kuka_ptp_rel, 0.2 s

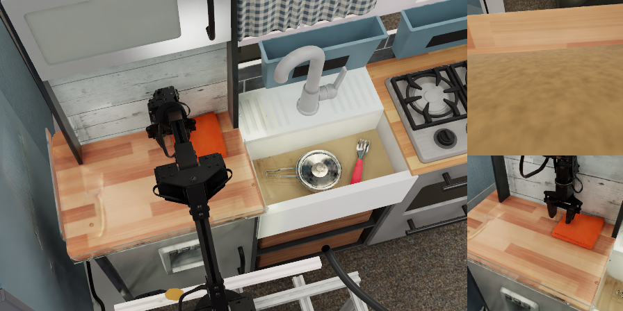R joints 1 31 -1 1 58 2, 392 13 25, 0 1 -100, -4 -100 -1, 36. Camera -194 28 1100, 43 -11 -90, -24 -97 0

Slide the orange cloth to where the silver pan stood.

PTP_REL {A1 0.04, A2 0.74, A3 0.30, A4 -0.09, A5 -1.16, A6 0.13}
GRIP(31.8)
